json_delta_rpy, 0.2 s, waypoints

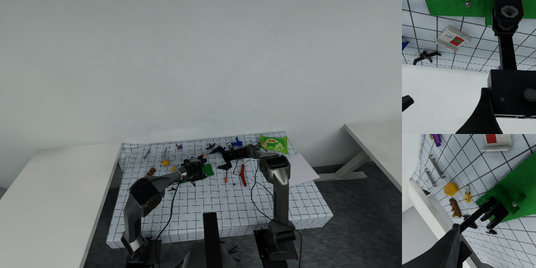R 421 -83 129, 16 79 -59, -56 -43 -71, 100. L 396 54 167, 64 12 -76, -20 98 -1, 56. Camera -113 7 984, 66 -1 -75, -5 -100 -3

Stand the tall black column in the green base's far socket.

{"right": {"position": {"x": 0.0, "y": 0.0, "z": 0.3}, "rotation": {"roll": -0.1, "pitch": -0.1, "yaw": 0.1}}, "left": {"position": {"x": 2.1, "y": -3.5, "z": -3.9}, "rotation": {"roll": -0.2, "pitch": 0.6, "yaw": 0.4}, "grip": 0.15}}
